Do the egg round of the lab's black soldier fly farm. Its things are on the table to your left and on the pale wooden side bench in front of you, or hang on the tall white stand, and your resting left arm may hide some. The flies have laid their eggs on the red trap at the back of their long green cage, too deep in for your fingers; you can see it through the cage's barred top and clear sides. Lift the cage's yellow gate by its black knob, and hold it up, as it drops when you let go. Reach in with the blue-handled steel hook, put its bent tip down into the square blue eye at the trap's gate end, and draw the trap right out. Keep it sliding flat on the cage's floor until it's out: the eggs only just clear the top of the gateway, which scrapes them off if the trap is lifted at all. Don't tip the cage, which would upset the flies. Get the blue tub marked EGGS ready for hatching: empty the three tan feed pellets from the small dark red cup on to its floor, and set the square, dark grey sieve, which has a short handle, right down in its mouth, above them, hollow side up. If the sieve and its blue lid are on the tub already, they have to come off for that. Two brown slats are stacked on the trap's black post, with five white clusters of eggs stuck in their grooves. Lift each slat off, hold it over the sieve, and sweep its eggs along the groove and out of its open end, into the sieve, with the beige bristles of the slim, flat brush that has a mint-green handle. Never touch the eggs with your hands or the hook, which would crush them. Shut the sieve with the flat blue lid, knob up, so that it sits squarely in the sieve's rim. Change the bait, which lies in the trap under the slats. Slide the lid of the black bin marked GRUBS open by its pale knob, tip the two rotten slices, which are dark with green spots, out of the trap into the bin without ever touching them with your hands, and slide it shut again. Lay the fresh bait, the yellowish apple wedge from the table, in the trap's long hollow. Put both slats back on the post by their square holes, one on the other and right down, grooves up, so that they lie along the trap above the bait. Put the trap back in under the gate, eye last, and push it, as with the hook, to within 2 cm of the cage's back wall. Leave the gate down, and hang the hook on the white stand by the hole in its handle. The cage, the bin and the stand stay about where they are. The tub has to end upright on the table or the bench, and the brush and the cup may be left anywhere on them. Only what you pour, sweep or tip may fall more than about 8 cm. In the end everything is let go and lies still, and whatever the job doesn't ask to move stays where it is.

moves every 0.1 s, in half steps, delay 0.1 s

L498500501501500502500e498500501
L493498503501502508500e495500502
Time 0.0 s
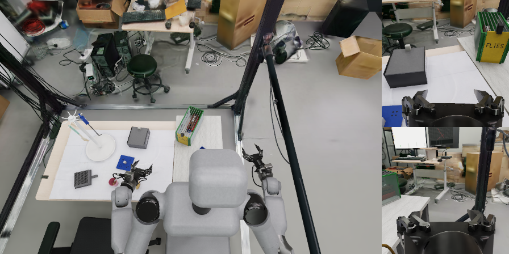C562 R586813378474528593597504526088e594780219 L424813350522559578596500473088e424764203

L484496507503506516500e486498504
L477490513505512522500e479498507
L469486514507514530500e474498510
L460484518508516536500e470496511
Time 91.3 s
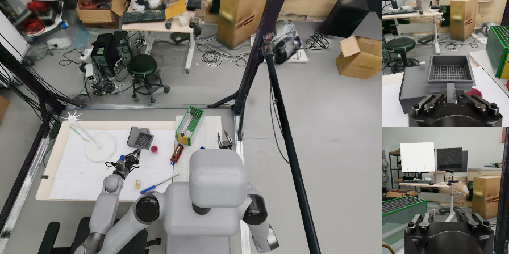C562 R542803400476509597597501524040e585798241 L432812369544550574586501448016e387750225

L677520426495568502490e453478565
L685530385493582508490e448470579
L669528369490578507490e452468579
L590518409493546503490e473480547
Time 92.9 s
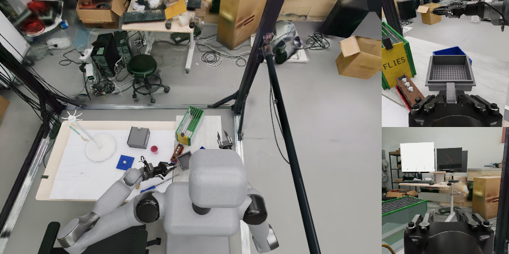C562 R542803400476509597597501524040e585798241 L473819347572556541548502412016e375747243

L572500509506480495490
L575500510506480495490
L576500512508480494490
L576498512508480494490
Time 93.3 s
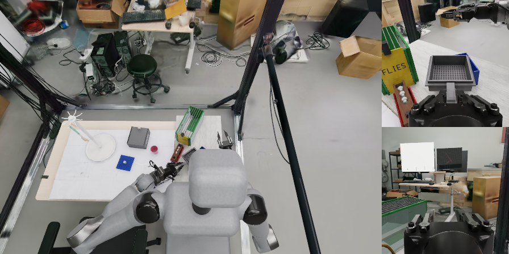C562 R542803400476509597597501524040e585798241 L486820350565552555561506421016e382759241

L573500511506478495490
L571498512506480495490
L551498506504488494490
L540502506504490494490
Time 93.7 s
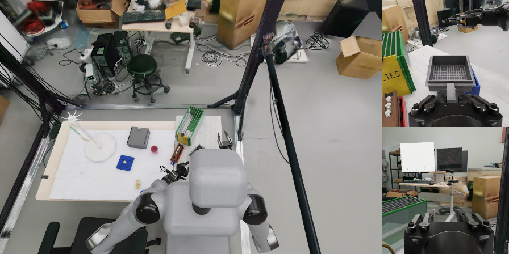C562 R542803400476509597597501524040e585798241 L499820352559548565571508430016e393774238

L535510508504488498490
L529510502501492497490
L515514500
L503522501
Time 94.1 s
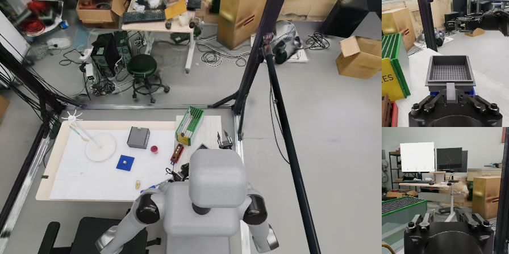C562 R542803400476509597597501524040e585798241 L503822353555546569575509434016e399780236

L500516500
L499508494
L501504488
L501504488
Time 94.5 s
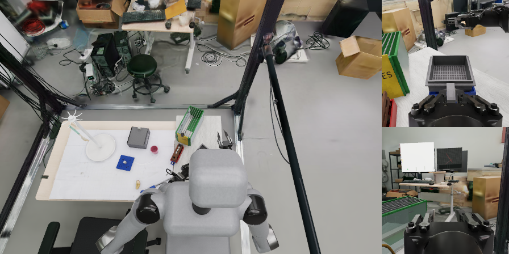C562 R542803400476509597597501524040e585798241 L503824352555546570575509435016e400780236

L502504490497500499490
L500502491496500500490
L500506496487500499490
L501508502479500498490
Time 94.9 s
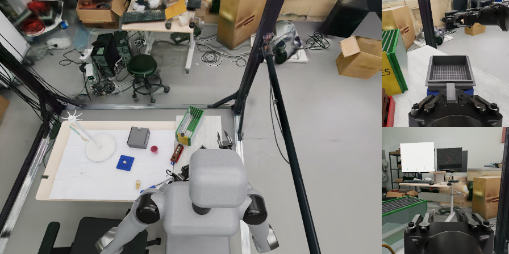C562 R542803400476509597597501524040e585798241 L503826350555550567575505434016e400780236

L500500511486500498490e501518526
L501496513490500498490e496512526
L501500506
L502496504
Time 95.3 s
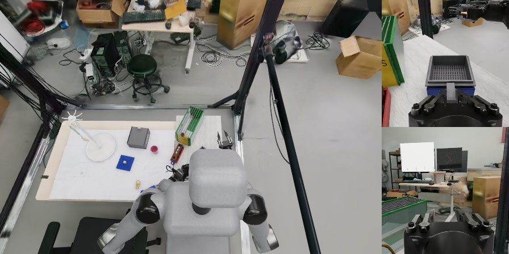C562 R542803400476509597597501524040e585798241 L503826351556555562575499434016e400782239

hold
hold
hold
hold
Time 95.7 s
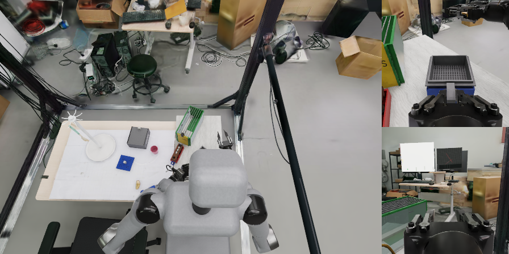C562 R542803400476509597597501524040e585798241 L503826351556555562575499434016e400783239

hold
hold
hold
hold
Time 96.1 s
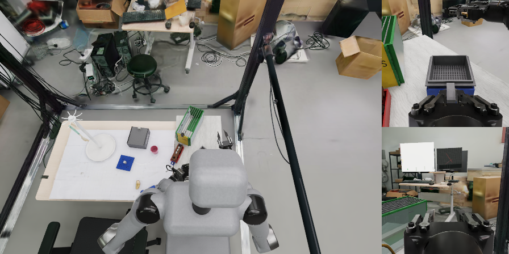C562 R542803400476509597597501524040e585798241 L504826351556555562575499434016e400783239

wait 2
L500504500
L500508500
L500516500
L500522500
L499522498e489496509
L499516498e486494513
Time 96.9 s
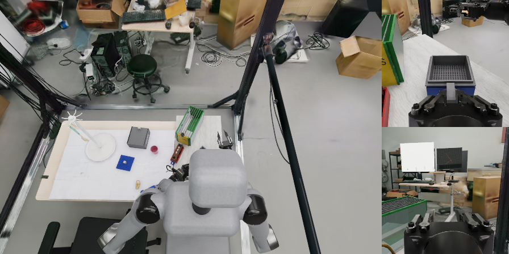C562 R542803400476509597597501524040e585798241 L504828352556554563575498434016e400783240

L497512497500500500517
L497508499500500500517
L497510497499500503514
L497510497
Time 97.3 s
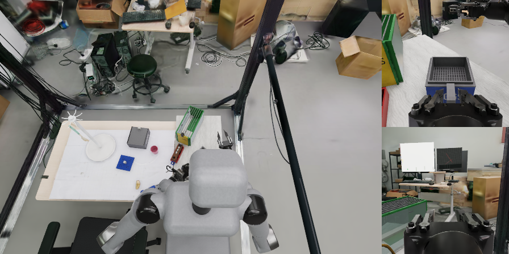C562 R542803400476509597597501524040e585798241 L504829352556554563575498434031e398782241

L497508497
L497506497
L497506497
L494480492
L489452485
L484424490
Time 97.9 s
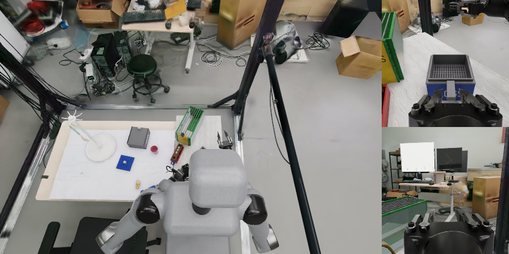C562 R542803400476509597597501524040e585798241 L503826350555555562575499434031e397780240

L479418492504498498500
L464438499507496497509e453444497
L453464499506496495509e445428499
L444482501506496499506
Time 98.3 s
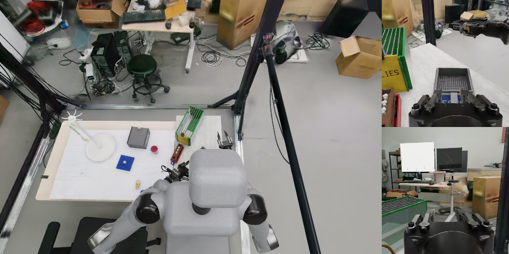C562 R542803400476509597597501524040e585798241 L496814350556552565576499436038e390771238

L449482503504496500500
L465486500
L474488501504498498500
L476488500
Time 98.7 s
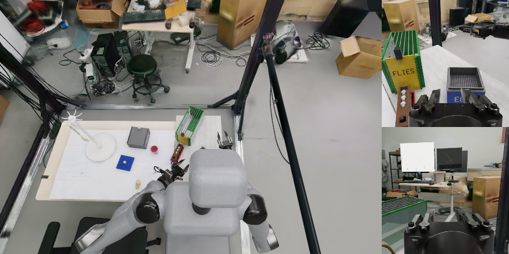C562 R542803400476509597597501524040e585798241 L488811350554549568578501437039e384760237

L478492499502498499500
L480492500
L487492499
L491492500502500499500
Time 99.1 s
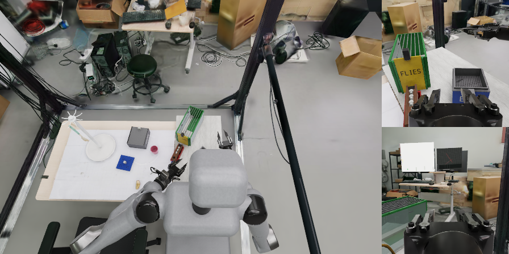C562 R542803400476509597597501524040e585798241 L484810350553549569579501438039e382755235

L494492501
L491494500502498499500
L489492500
L491494500
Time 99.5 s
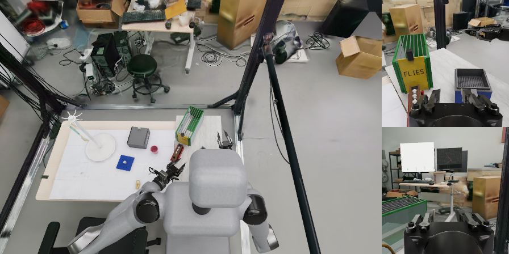C562 R542803400476509597597501524040e585798241 L482810350553548570579501439039e382753234

L496494500
L500496500
L502496499
L502496499
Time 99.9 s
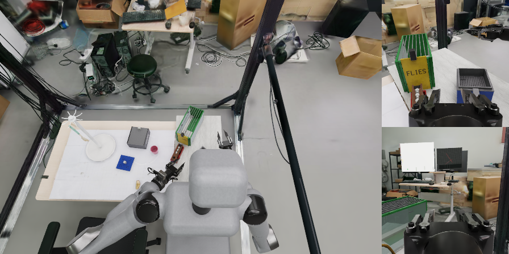C562 R542803400476509597597501524040e585798241 L481809351553548570579502439039e382751234

L504496498
L504496498
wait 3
L494504505e502502499
L474514520503498501500e504506498
L439530545e505512498
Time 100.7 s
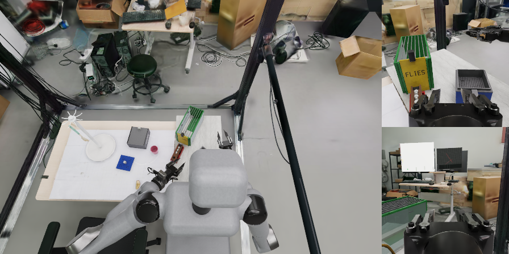C562 R542803400476509597597501524040e585798241 L480809352553547570579502439039e382752233

L402540571502492504500e509520496
L362536593503488507500e512526497
L329520606507484506500e514530498
L291498616510478502500e516532497
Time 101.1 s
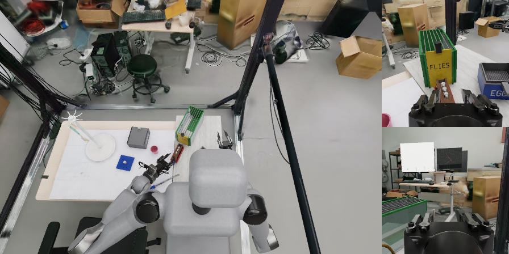C562 R542803400476509597597501524040e585798241 L458815367550546574582504443039e384756233

L259472613512474497500e519536498
L235436598516472493500e520538500
L218404575524470489500e521538502
L214378542529470487500e521540504
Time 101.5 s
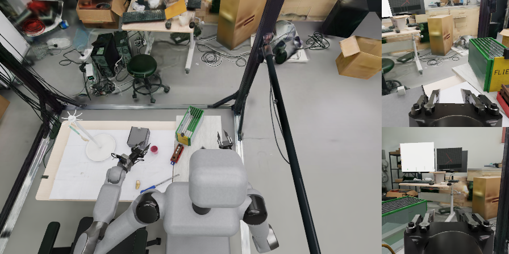C562 R542803400476509597597501524040e585798241 L410803386540534585590503456039e387763233

L219360504533470485500e522540505
L233350467536470484500e522538505
L257354434539472485500e520534506
L290368409538474487500e520532506
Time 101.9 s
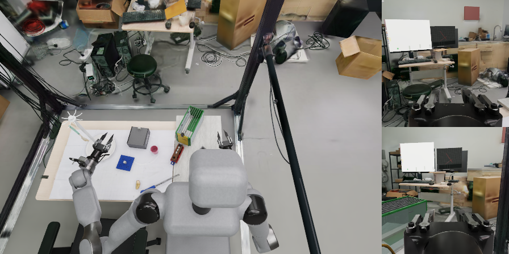C562 R542803400476509597597501524040e585798241 L361774381528508596596501472039e391769234

L326388397534478489500e518528505
L364410399531482490500e514522507
L401438417524486494500e511518506
L440468446514490496500e508512503
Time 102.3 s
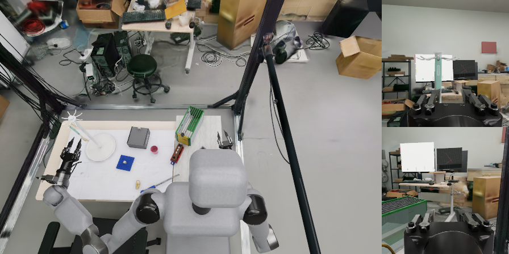C562 R542803400476509597597501524040e585798241 L334755363517486598599500483039e394773235

L472488477505494498500e504506500
L490500493
L497502497
L497502497
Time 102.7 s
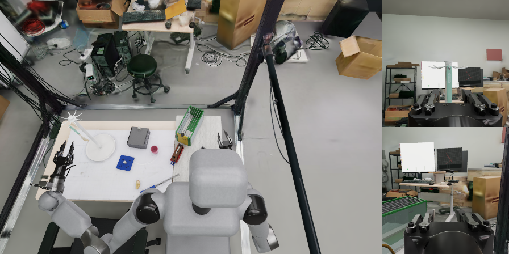C562 R542803400476509597597501524040e585798241 L331753360514483598599500486039e394775236

L497502497
L497502497
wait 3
L501498513500500500495
L503496525500500500495
L510492546
L514488560501500502500
L519488566
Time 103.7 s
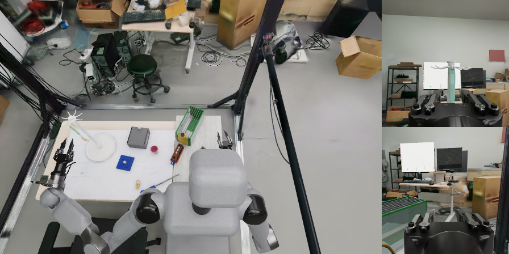C562 R542803400476509597597501524040e585798241 L331752367513482598599499487035e393775239

L518488564
L514490551499500503500
L512492536
L510498522
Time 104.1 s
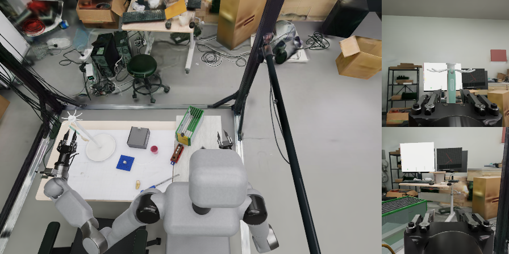C562 R542803400476509597597501524040e585798241 L333750377512482598599500488035e391775243

L507498516
L504498509498502501472
L502500505498502501472
L502500504500500500481
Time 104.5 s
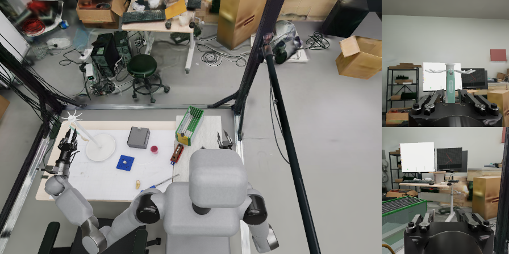C562 R542803400476509597597501524040e585798241 L334750378513483598599500487015e390775244

L503502501500500500493
L503502501500500500493
L503502501498502501493
L502502499495502502490
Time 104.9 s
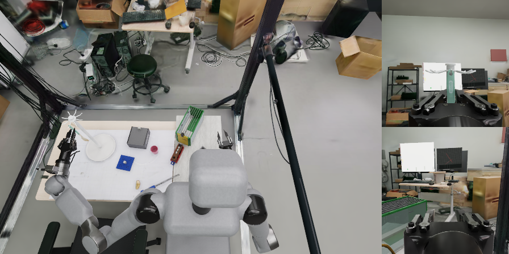C562 R542803400476509597597501524040e585798241 L334750378513483598599500487015e390774244

L501502497490500502490
L500500496479500503490
L501500493473500503490
L500498491476500504490
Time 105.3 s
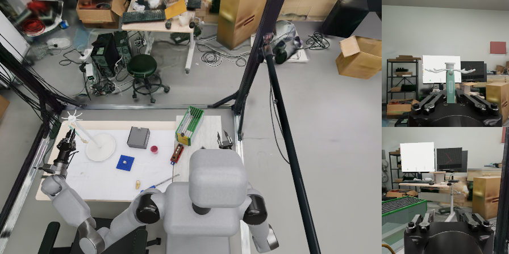C562 R542803400476509597597501524040e585798241 L334750378513495599599500487015e388770241

L501498488480500505490
L499494487490500502490
L500492485
L500494485
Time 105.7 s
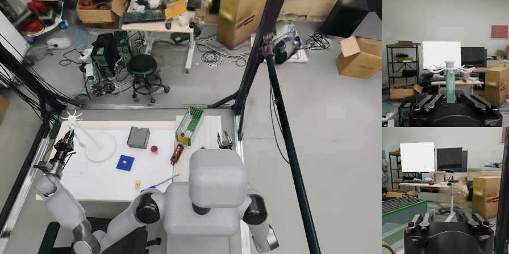C562 R542803400476509597597501524040e585798241 L334749375513503599599500487015e386766238

L499494483
L497492479
L497492475
L496488462503500501490
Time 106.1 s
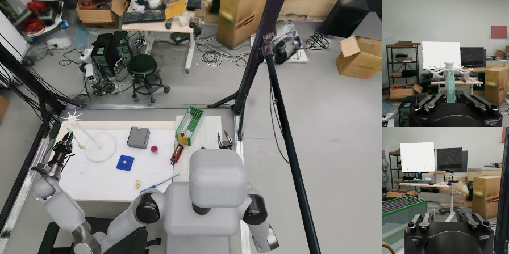C562 R542803400476509597597501524040e585798241 L333748371513503599599500487015e388766236

L497484451506500499490
L525470462504502500490
L557458481503506501490
L590442499501512502490
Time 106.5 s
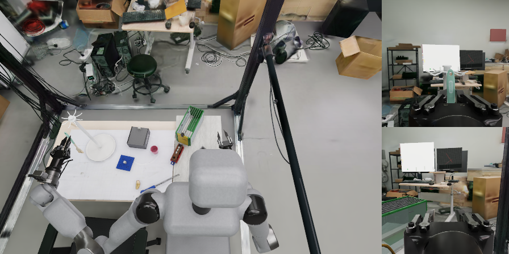C562 R542803400476509597597501524040e585798241 L338743364515501599599500485015e391767232

L599440506500512500490
L604436508499512503490
L606438507499512503490
L606436507501512502490
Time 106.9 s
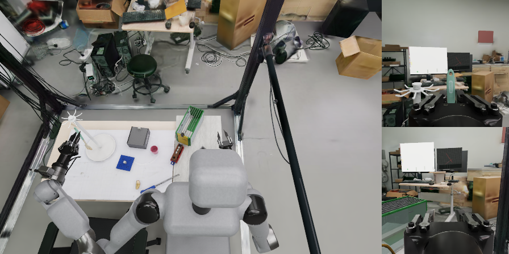C562 R542803400476509597597501524040e585798241 L357731366523502597597500477015e393766229

L606438507501512502490e496470477
L584450506499510503490e492458473
L564470506497508503490
L532484503
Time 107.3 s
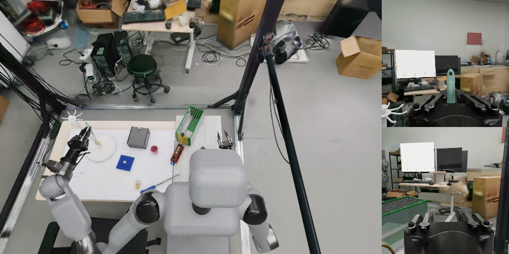C562 R542803400476509597597501524040e585798241 L373722367529502596596500471015e392762226

L513492501e499488492
Le499488492
hold
hold
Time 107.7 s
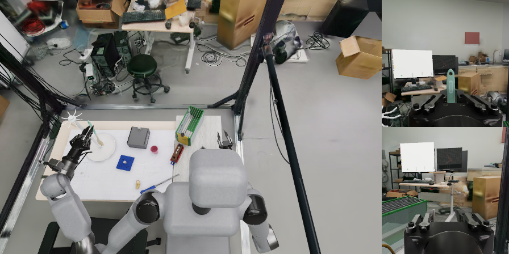C562 R542803400476509597597501524040e585798240 L375721367529502596596500471015e392761225

hold
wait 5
R489500494499496503500e498500496
R456500476497484508500e493496485
R418498449496472515500e489490472
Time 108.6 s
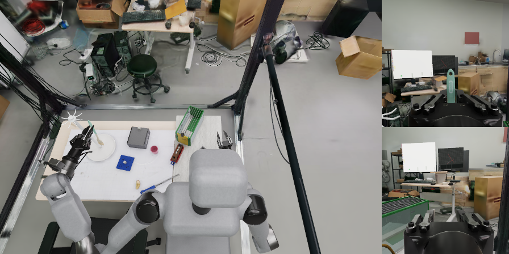C562 R538803398471509595596503529040e584798239 L375721367530502595596500470015e392761225

R393490423494462520500e486486460
R380478405494456525500e484482455
R387464395496456526500e483480453
R404458399497460523500e485480456
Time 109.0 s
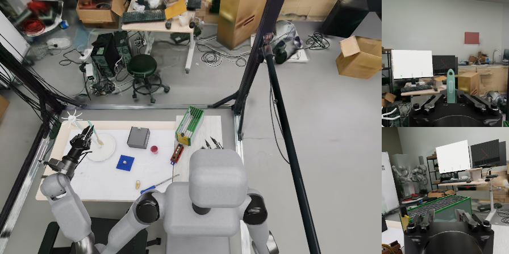C562 R514799379442505581580519556040e582795232 L375721367530502595596500470015e392761225

R429460416499468518500e487484466
R460472446501480513500e491490480
R486488478501492506500e496496491
R499498498
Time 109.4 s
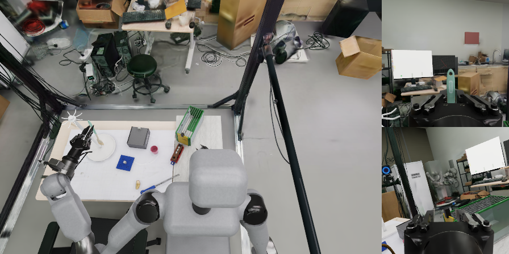C562 R504794367429499571568526568040e580793227 L375721367530502595596500470015e392761225

R501498502
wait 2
L502506504e500502500
L507524510498500501490e501504502
L516548521493500499490e503510503
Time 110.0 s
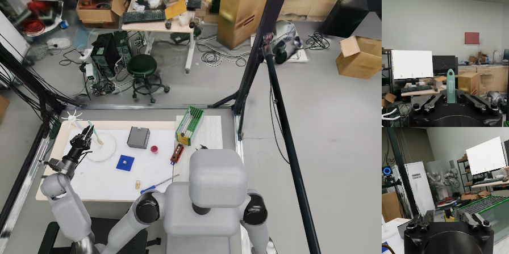C562 R504794367429499571568526568040e580792227 L376722368530503595595501470015e392761226

L525572530490502498490e505516506
L540592539488504499490e507522510
L554608546488504497490e508526512
L572616548488506497490e510530513
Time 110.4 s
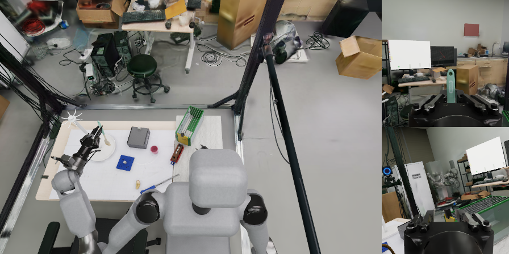C562 R504794367429499571568527568040e580793227 L382739375531510595595498469015e393765228

L590622549486508498490e510534517
L611622546487512499490e512536521
L631618542489514500490e511536524
L647612539491516500490e513536523
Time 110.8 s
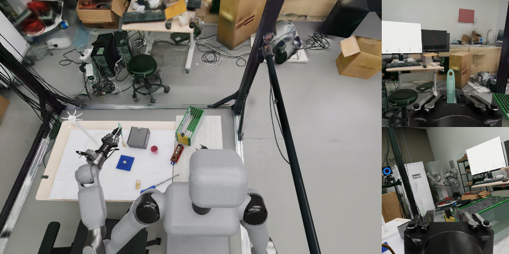C562 R504794367429499571568527568040e580793227 L402763385536519591593496464015e394771231

L665600531493520499490e512538527
L676584521495522498490e513538529
L685568511499522498490e513536529
L690550502502522499490e514534531
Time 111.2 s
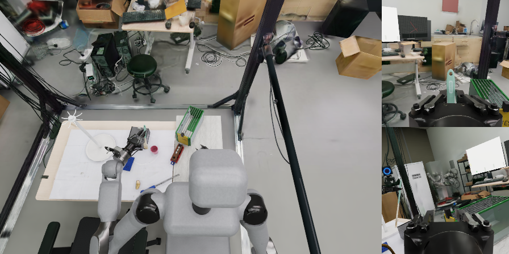C562 R504794367429499571568527568040e580793227 L435781390547522585588495452015e397778237

L693534490504524498490e512534532
L687514481507524497490e512532532
L676500473508522494490e512528532
L664490465508522494490e511526530
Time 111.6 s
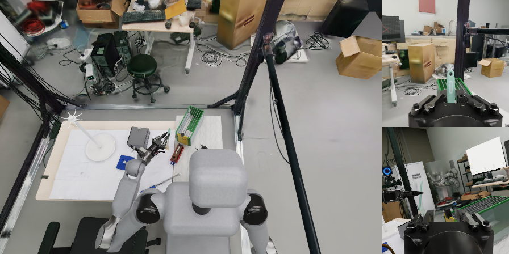C562 R504794367429499571568527568040e580793227 L470786387560518578580497440015e399783243

L648482459509520496490e511524530
L629476459509518496490e510520526
L608472462508516494490e508518523
L584474468506512495490e506514519
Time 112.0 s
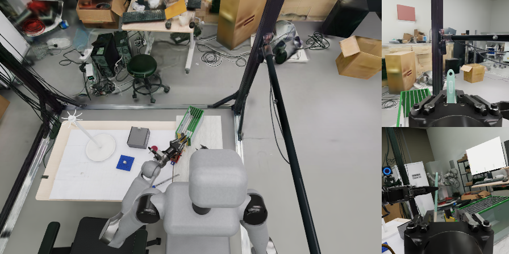C562 R504794367429499571568527568040e580793227 L495782380569512571572499430015e400787248

L561480475505508496490e506510513
L538486483504506498490e503506507
L516494493e503504503
L506498499
